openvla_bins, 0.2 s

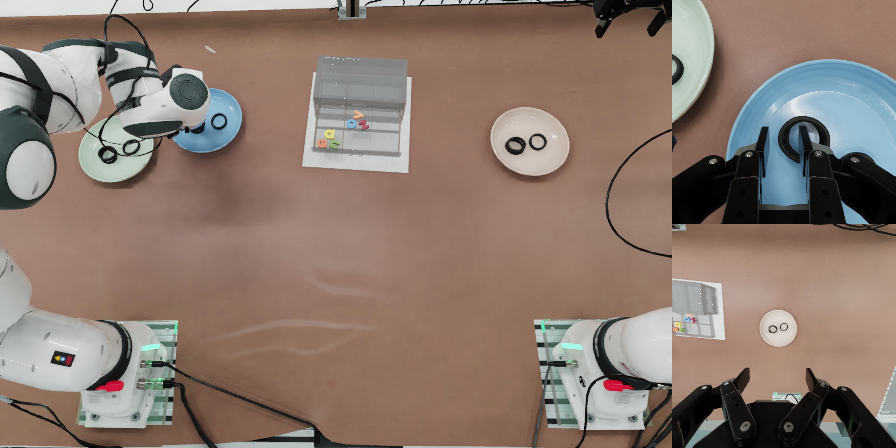R 512 -337 778, 4 43 90, 100 -1 -4, 88. L -398 -267 1154, -34 -6 94, 69 -69 21, 28. Camera 1046, -3 -32 -95

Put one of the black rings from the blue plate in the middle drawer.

128 128 128 128 128 128 254 128 130 132 128 128 128 79
